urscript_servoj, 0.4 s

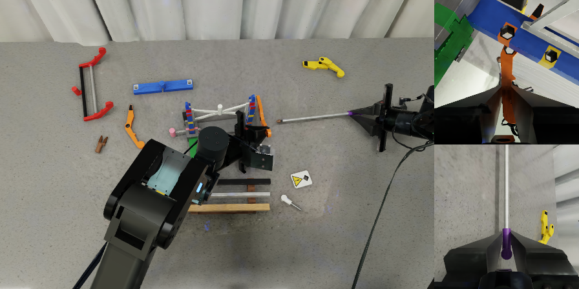R joints -28 144 88 -12 -49 56, 489 -361 49, 56 56 -61, 73 2 68, 12. L joints -31 152 73 63 28 71, 450 -111 78, 49 -83 -26, 50 2 87, 10. Camera 148 36 761, 37 -4 -93, -9 -100 0
servoj([-0.4932, 2.5203, 1.5343, -0.2153, -0.8497, 0.9801]) # right
rq_move(220) # right
servoj([-0.5380, 2.6562, 1.2738, 1.1013, 0.4892, 1.2437]) # left
rq_move(226) # left

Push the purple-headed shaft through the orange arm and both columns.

servoj([-0.4951, 2.5065, 1.5511, -0.2139, -0.8479, 0.9789]) # right
rq_move(255) # right
rq_move(255) # left
